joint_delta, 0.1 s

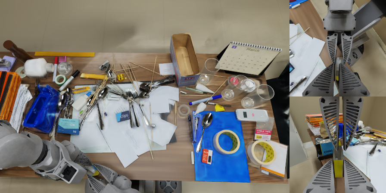R joints -95 -36 -36 -128 14 -33 15, 381 125 48, 44 77 -47, 86 -50 0, 30. L joints -28 54 132 -117 -28 17 -56, 396 136 106, -13 -22 -97, -87 50 0, 14. Camera 404 -78 812, 34 2 -94, 3 -100 -1

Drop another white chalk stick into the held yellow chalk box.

R500500500500500500500498 L520453469561471523505501
